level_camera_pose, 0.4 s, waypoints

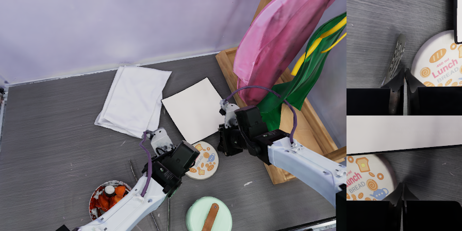R 168 747 234, -39 85 35, 89 26 37, 0. L 10 747 171, 0 85 53, 89 -24 39, 0. Camera 769, 0 90 43, 100 0 0
R542687309461585535589526537000 L503687293500585553589476539000

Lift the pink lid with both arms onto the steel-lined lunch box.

R542687309461585536589526538000 L503686293501585553589476538000
